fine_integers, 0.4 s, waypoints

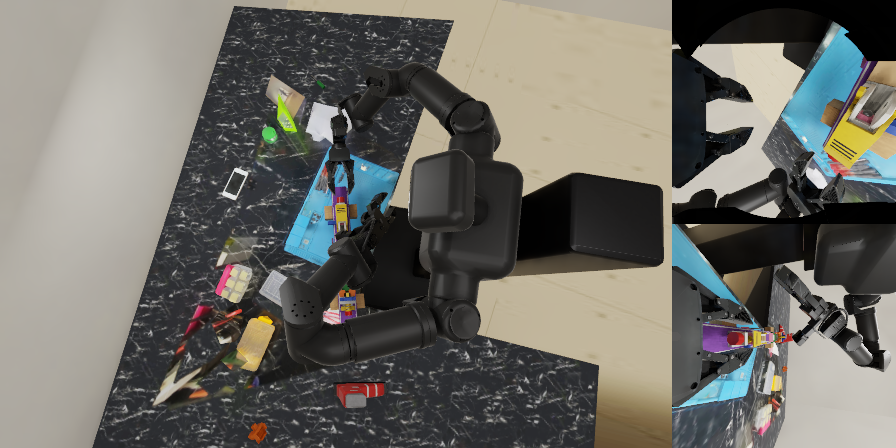R 301 -119 123, -27 96 -11, 96 28 0, 47. L 133 -103 177, -28 -73 -62, 68 -61 41, 51. Camera 245 211 1259, 4 -19 -98, -98 -21 0
30055,-11931,12325,-10704,-14142,-9539,4681,13255,-10324,17744,22270,7541,-7292,5059

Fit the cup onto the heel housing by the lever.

30455,-13225,12368,-10799,-14220,-9514,4702,13211,-10378,17698,22223,7541,-7248,5105
